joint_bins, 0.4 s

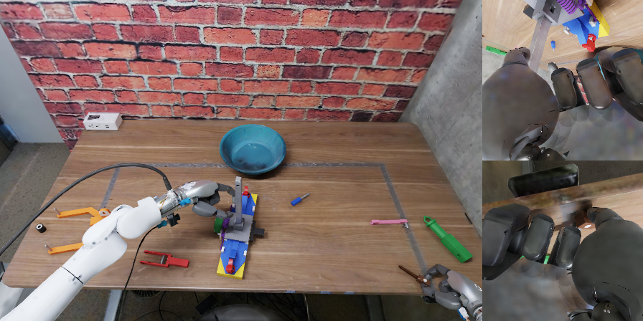R joints -85 -12 48 -97 -38 25 28, 354 -518 10, 41 44 -80, -73 68 1, 13, tips -16 -145 244, -15 -166 244, -3 -137 150, 18 -140 143, 34 -151 127. L joints 47 49 27 -105 10 -7 -9, 508 46 145, -11 -70 -70, 99 -17 1, 33, tips -46 144 238, -45 185 237, -19 146 142, 0 150 131, 19 159 122. Camera 41 8 890, 66 1 -75, 2 -100 0

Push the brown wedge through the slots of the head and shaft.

125 128 134 106 139 115 147 0 128 128 128 128 128 128 128 128 128 128 128 128 128 128 128 128 128 128 128 128 128 128 99 128 128 128 128 128 128 128 128 128 128 128 128 128 128 128
